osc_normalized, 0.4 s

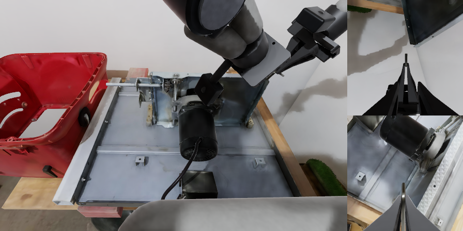R 420 -194 419, -5 55 -83, 85 46 25, 4. L 368 -114 454, 51 -61 -61, 85 47 25, 23. Base. Camera 62 63 629, 70 -1 -71, -2 -100 0

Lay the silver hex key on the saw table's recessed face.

[0.199, -0.090, 0.039, -0.057, -0.061, -0.063, 1.00, 0.058, 0.067, -0.029, -0.025, 0.059, 0.076, 0.46, 0.000, 0.000, 0.000]
